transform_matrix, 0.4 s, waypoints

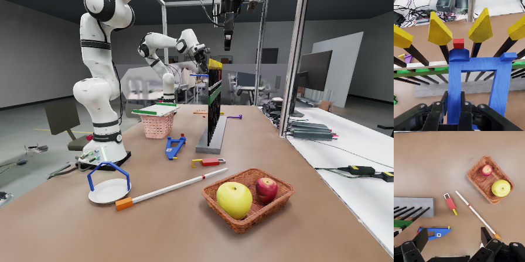R 560 -540 526, -3 0 -100, -1 -100 0, 88. L 424 160 417, 45 -5 -89, -12 -99 0, 23. Camera 556 -1301 454, -14 94 -32, 99 14 0
right matrix: 1.000 -0.007 -0.030 0.560 -0.007 -1.000 -0.001 -0.540 -0.030 0.001 -1.000 0.526; gripper: 0.088
left matrix: 0.887 -0.117 0.446 0.424 -0.105 -0.993 -0.052 0.160 0.449 0.000 -0.893 0.417; gripper: 0.023

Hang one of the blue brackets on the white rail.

left matrix: 0.887 -0.125 0.444 0.430 -0.114 -0.992 -0.050 0.157 0.447 -0.007 -0.895 0.417; gripper: 0.000
